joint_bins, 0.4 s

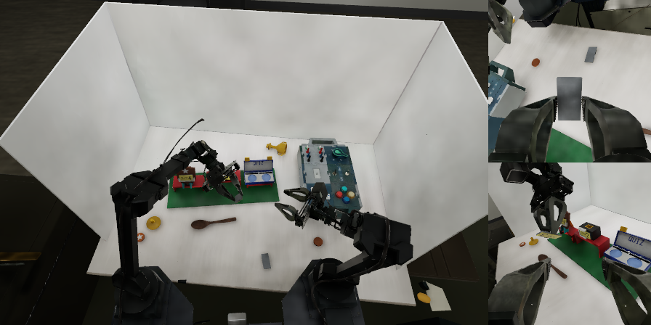R joints -22 -8 71 -84 -74 40, 260 -169 220, 54 82 -20, 78 -57 -24, 65. L joints -24 25 4 -47 84 157, 292 -13 198, -52 -56 -64, -38 83 -42, 27. Camera -167 -8 1059, 57 -4 -82, -6 -100 1

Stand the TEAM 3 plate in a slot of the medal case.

128 128 128 128 127 127 253 136 125 129 116 136 137 1
